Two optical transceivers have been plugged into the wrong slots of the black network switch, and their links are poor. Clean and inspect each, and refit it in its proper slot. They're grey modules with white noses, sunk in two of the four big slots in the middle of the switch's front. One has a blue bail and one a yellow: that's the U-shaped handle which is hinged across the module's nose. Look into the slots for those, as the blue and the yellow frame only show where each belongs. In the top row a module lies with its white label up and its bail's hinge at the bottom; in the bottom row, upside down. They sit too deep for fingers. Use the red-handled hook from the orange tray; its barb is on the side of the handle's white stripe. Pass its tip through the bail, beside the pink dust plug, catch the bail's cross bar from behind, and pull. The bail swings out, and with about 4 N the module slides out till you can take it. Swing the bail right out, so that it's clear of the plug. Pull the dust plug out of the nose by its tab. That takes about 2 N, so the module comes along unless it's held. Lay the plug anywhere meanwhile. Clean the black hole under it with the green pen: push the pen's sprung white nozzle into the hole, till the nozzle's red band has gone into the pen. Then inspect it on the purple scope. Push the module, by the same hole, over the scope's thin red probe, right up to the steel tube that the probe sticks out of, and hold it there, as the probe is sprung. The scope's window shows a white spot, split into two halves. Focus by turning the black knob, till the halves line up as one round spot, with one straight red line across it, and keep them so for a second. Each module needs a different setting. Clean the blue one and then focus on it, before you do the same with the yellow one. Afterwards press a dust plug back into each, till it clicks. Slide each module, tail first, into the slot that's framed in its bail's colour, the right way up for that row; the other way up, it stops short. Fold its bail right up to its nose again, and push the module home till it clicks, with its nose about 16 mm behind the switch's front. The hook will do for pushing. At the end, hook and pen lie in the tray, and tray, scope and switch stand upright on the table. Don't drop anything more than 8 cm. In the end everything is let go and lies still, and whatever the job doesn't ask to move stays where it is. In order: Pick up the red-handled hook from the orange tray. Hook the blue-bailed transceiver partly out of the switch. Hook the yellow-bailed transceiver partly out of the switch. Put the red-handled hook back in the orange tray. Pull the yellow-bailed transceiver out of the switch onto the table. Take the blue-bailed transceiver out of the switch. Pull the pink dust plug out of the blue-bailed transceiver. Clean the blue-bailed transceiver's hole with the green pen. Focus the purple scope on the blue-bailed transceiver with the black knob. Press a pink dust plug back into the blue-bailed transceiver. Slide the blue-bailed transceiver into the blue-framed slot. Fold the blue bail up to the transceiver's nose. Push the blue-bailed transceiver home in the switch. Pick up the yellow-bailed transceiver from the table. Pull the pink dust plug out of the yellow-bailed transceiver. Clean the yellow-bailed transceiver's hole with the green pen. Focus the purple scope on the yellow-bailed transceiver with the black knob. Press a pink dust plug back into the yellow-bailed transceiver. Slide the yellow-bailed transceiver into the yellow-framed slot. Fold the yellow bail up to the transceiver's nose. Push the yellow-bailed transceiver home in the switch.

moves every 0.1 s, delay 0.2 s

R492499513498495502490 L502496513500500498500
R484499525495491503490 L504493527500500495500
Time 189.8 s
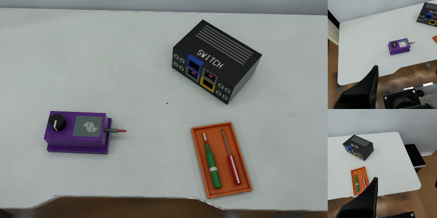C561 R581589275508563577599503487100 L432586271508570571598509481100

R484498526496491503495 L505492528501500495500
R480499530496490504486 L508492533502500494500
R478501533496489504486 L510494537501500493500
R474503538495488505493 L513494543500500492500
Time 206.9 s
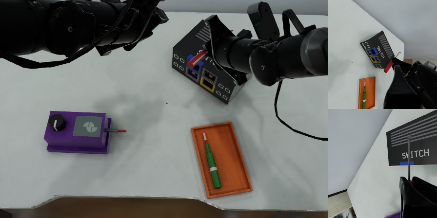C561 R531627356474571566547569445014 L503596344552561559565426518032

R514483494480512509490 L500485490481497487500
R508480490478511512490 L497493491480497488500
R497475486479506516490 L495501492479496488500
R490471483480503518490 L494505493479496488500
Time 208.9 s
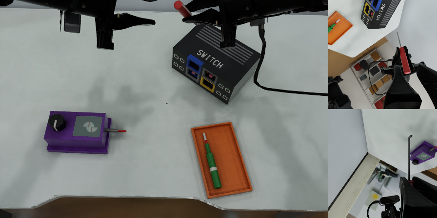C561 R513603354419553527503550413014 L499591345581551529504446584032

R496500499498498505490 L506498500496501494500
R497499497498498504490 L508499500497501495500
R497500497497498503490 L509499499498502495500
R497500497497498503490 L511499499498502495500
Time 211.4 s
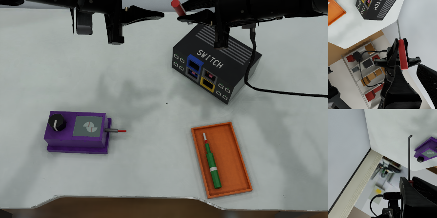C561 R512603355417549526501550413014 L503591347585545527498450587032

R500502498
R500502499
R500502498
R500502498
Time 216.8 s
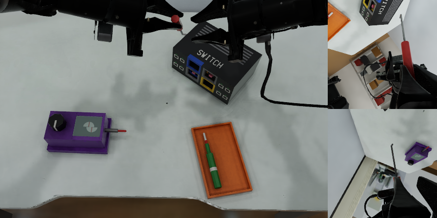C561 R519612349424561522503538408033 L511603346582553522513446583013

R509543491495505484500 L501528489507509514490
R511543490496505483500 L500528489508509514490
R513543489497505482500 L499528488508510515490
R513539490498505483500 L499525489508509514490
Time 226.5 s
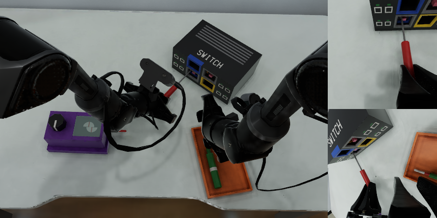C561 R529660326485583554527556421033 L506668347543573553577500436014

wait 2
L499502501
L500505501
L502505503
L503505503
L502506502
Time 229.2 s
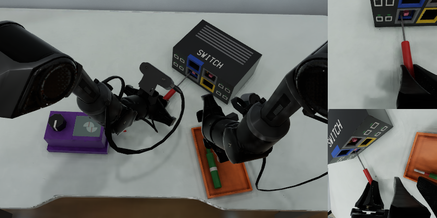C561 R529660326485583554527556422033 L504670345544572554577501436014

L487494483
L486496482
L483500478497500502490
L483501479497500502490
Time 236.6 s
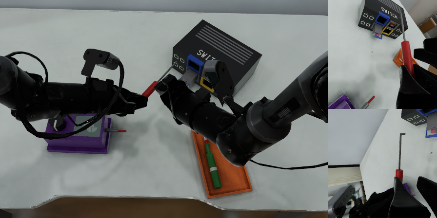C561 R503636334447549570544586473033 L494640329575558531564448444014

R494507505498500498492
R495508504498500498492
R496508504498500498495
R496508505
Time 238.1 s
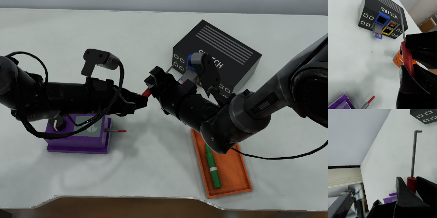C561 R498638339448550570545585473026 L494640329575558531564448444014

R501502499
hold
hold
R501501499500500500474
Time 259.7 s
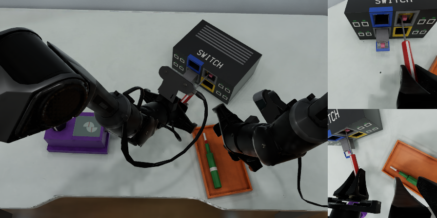C561 R538654315485589542554543428033 L517662340544569557577502437013

L502498500
L502498500
L502498500
L502498500
L502498500
L502498500
L502498500
L501498500
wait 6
L499498502
L498496503
L497495504
L496494505
L496496505
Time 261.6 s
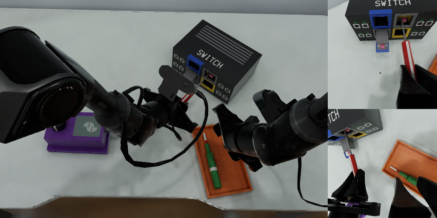C561 R538654315485589542554543428033 L517661339545569557577502436014

L496498505
L497498505
L497498504
L497498504
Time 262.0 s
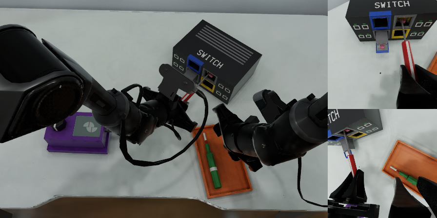C561 R538654315485589542554543428033 L517660339545570556576502436013

L497498504
L497498504
L497498504
L497498504
L497498504
L498499504
L499499503
L499499503
L500499502
L500499502
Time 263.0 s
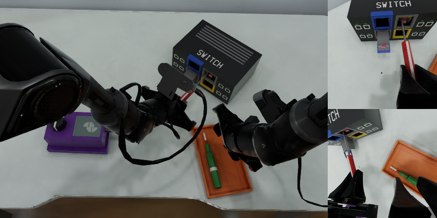C561 R538654315485589542554543428033 L516660340545570556577503436013

L500499502
L500499502
L500499502
L500499502
L500499502
L500499502
L500499502
hold
L497501497
L494503493
L492505489
L491507486
L492508485
L492508485
L491510483
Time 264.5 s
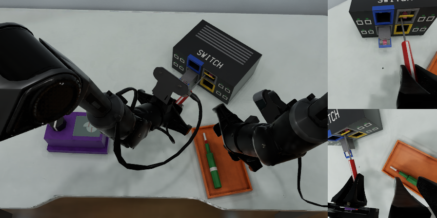C561 R538654315485589542554543428033 L513661338545569557577503436013

L490512481
L489512480
L489512479
L489512480
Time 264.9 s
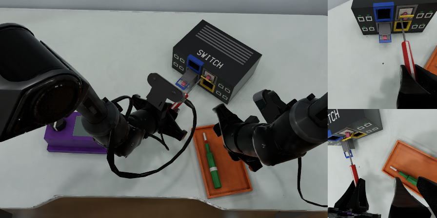C561 R538654315485589542554543428033 L510662335545567558577503436013

L490512482
L491511483497501501490
L491511483497501501490
L491511483497501501490
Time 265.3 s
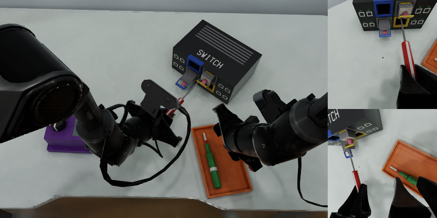C561 R538654315485589542554543428033 L508662332546567559577503436013

L491511483497501501490
L492511485497501502490
L494511487497500502490
L495511489497500502490
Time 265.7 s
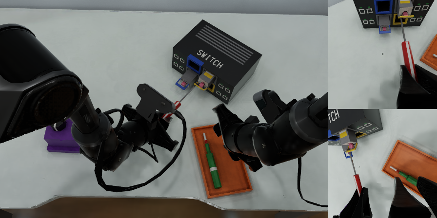C561 R538654315485589542554543428033 L506662330547566559577503436013

L496510489497501502490
L496511489497501502490
L496511489497501502490
L496510489497500502490
L496510489497500502490
L496511489497501502490
L496511489497501502490
L496511489497501502490
L496510489497500502490
L496511489497500502490
L496511489497501502490
L496513489497501502490
L496516489497501502490
L496518490497500502490
L496519490496500502490
L496517490496500502490
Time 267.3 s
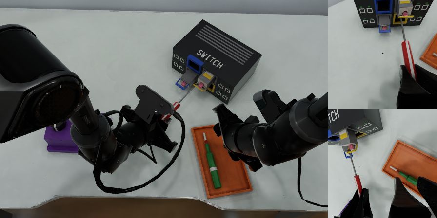C561 R538654315485589542554543428033 L506663329547566559577503436013

L497515490496500502490
L497514491497500502490
L497513491497501502490
L497513491497501502490
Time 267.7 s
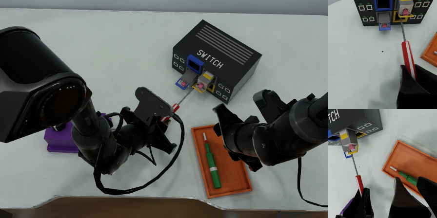C561 R538654315485589542554543428033 L506664329547566559577503436013

L497513491496501502490
L497513491496500502490
L497513491496500502490
L496513491497500502490
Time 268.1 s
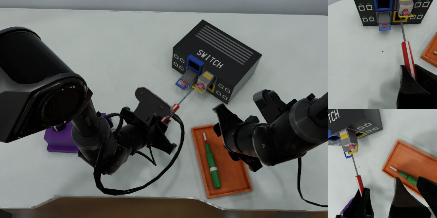C561 R538654315485589542554543428033 L506664329547566559577503436014

L497513491497501502490
L497513491497501503490
L496514491496501503490
L496514491496501503490
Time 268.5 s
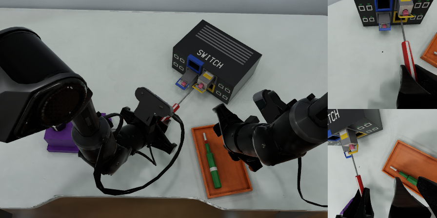C561 R538654315485589542554543428033 L506664329547566559577503436013

L496516491496501503490
L496519491496500503490
L496521491496500503490
L495522491496500503490
L496518491497501502490
L496515492497501502490
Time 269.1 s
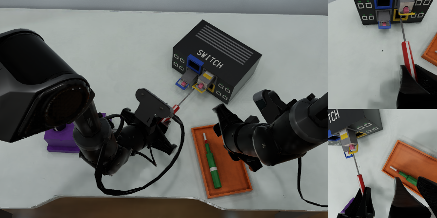C561 R538654315485589542554543428033 L506666329546566559577503436014

L497513492497500502490
L496513492497500502490
L496513492497500502490
L496513492497500502490
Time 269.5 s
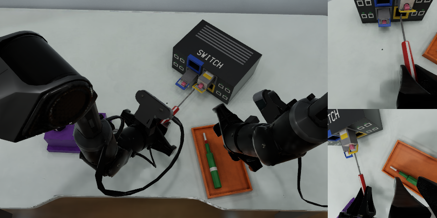C561 R538654315485589542554543428033 L506667329547566559577503436014

L496513492497501502490
L496513491497501502490
L496513491496500502490
L496513491496500502490
L496514491496500503490
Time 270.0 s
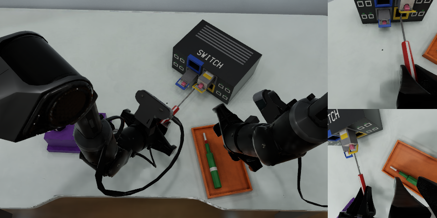C561 R538654315485589542554543428033 L506666329547566559577503436014

L496514491496500503490
L496513491497501503490
L496514491496501503490
L496514491496501503490
L497512490496501503490
L499509489496500503490
L498507489496500503490
L498505489496501503490
L498506489496501504490
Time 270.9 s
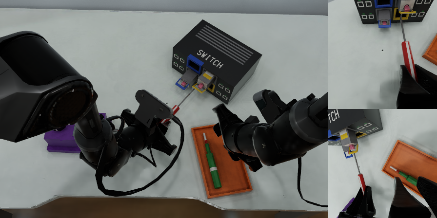C561 R538654315485589542554543428033 L506666329547565559577502436014

L497509488496501504490
L494513486496501504490
L493515484496501504490
L492516483496501504490
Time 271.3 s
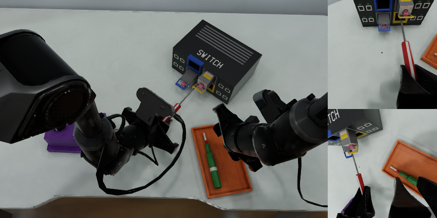C561 R538654315485589542554543428033 L507665330547565560577502437014

L493516484496501503490
L493517484496501503490
L492519484496501503490
L492519484496501504490
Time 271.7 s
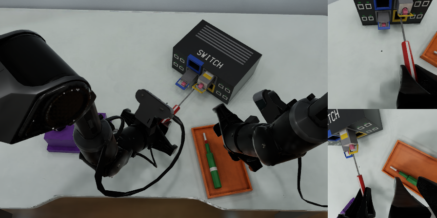C561 R538654315485589542554543428033 L506665329547565560577502437014

L493518484496501504490
L493517484495501504490
L493517484495501504490
L493517484495501504490
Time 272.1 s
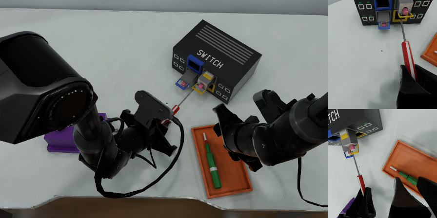C561 R538654315485589542554543428033 L506665329547564560577503437014

L493517485495501504490
L493517485495501504490
L493517485495501504490
L493517484495501504490
L493517484495501504490
L495514487496501503490
L495513488496501503490
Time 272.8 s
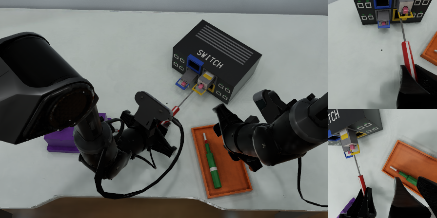C561 R538654315485589542554543428033 L506666328547565560577503436014

L495513488496501503490
L495513489496501503490
L495513488496501503490
L495513488496501503490
L495513489496501503490
L495513489496501503490
L495513489496501503490
L495513489496501503490
L495513489496501503490
L495511490497501503490
L496508491497501502490
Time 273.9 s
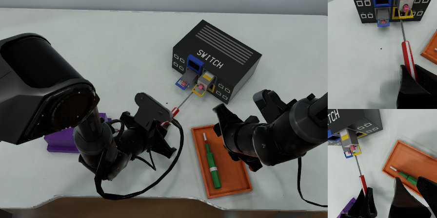C561 R538654315485589542554543428033 L506667327547566559577502436014

L498505494
hold
L503498502
L503498502
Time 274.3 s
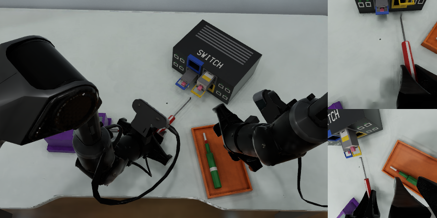C561 R538654315485589542554543428033 L503670324545569557577502436014

L503498502
L503498502
L503498502
L502498502
L502498502
L503498502
L502498502
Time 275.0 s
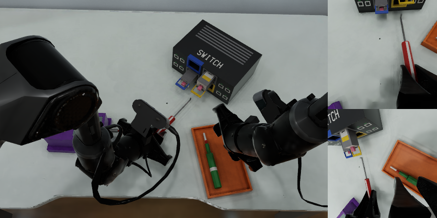C561 R538654315485589542554543428033 L503670324545569556577502436014

L499493494500499497490
L495489487498498495490
L499482484495496489490
L505474487492494483490
L511469489490493479490
L513466490489493477490
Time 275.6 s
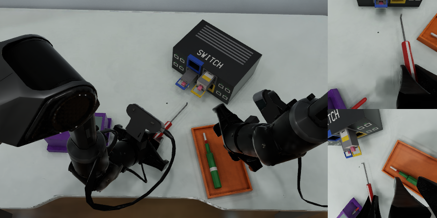C561 R538654315485589542554543428033 L502668318548570553579492439013

L512467493488493477490
L510468495487493478490
R489491505504496502500 L508469501486493479490
R478481510508492503500 L508469505486492479490
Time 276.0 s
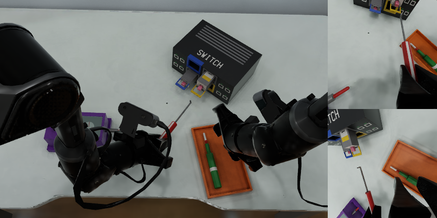C561 R538654315485589542554543428033 L506660314559566547578465448014

R469473513511489504500 L506470510487493481490
R464468516513487505500 L503472512488493483490
R467470515512489505500 L501476512490495487490
R470472513511491505500 L500479512491496489490
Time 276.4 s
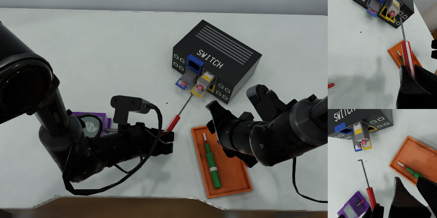C561 R531648317478585547559550437033 L508651316569559542572442463014

R473474511510491504500 L499481512493497491490
R475476510509492503500 L499482513494497492490
R478478509508493503500 L499484512496497494490
R482481508507494503500 L500486511497497495490
